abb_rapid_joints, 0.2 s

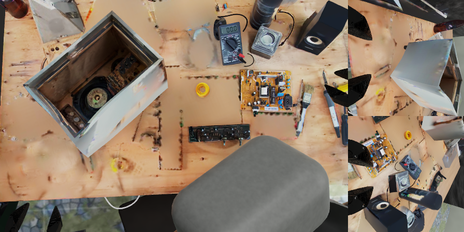R joints 44 -16 -40 -120 -4 14 56, 269 -424 182, 69 33 -64, 50 -86 10, 38. L joints 47 6 41 -123 4 15 -57, 231 390 165, 71 -36 -61, -45 -90 1, 66. Camera 154 64 1204, 17 -6 -98, -35 -94 0
T_ROB_R: MoveAbsJ [44.2,-16.1,-40.2,-119.8,-4.2,13.9,56.0], vmax, fine, tool0;
T_ROB_R: g_MoveTo 38.2;
T_ROB_L: MoveAbsJ [47.5,6.2,40.9,-122.5,4.2,14.7,-57.3], vmax, fine, tool0;
T_ROB_L: g_MoveTo 66.3;

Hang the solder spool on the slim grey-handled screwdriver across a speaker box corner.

T_ROB_R: MoveAbsJ [46.4,-16.4,-38.8,-121.8,-1.1,13.4,55.5], vmax, fine, tool0;
T_ROB_R: g_MoveTo 34.1;
T_ROB_L: MoveAbsJ [52.0,5.2,36.6,-126.5,3.6,14.5,-53.1], vmax, fine, tool0;
